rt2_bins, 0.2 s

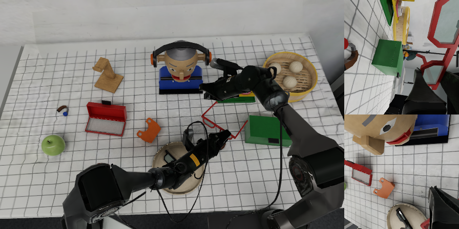R 402 -112 177, 28 45 -85, 4 -89 -46, 0. L 264 -160 141, 58 -80 -16, 13 -11 99, 31. Camera 4 3 857, 44 1 -90, -3 -100 -3

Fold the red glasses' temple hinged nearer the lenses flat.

0 128 128 128 128 128 128 255 128 128 128 128 128 128 191
